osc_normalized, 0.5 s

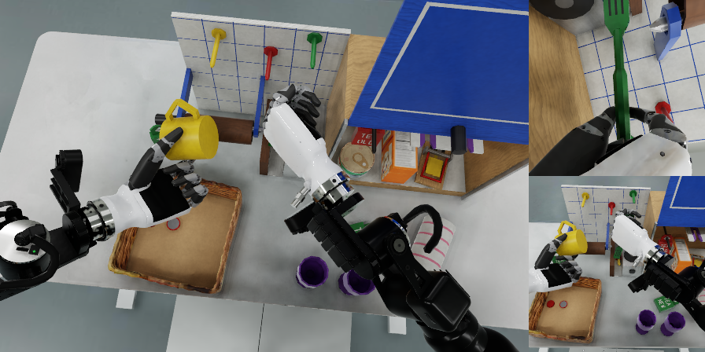R 497 -18 196, 91 -8 -41, 19 96 23, 4, tips -3 153 190, -4 161 211, -19 118 166, -41 124 160, -62 131 156. L 404 136 210, 84 -46 31, 17 -32 -93, 63, tips 13 106 204, 12 185 213, 27 115 170, 49 119 164, 70 124 158. Camera 176 0 757, 32 3 -95, 13 -99 1

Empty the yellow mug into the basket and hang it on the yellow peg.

[0.000, 0.000, 0.000, 0.000, 0.000, 0.000, 1.00, 0.000, 0.000, 0.000, 0.000, 0.000, 0.000, 0.000, 0.000, 0.000, 0.000, 0.000, 0.000, 0.000, 0.000, 0.000, 0.175, -0.067, 0.052, 0.491, -0.200, 0.034, 0.60, 0.000, 0.000, 0.000, 0.000, 0.000, 0.000, 0.000, 0.000, 0.000, 0.000, 0.000, 0.000, 0.000, 0.000, 0.000]
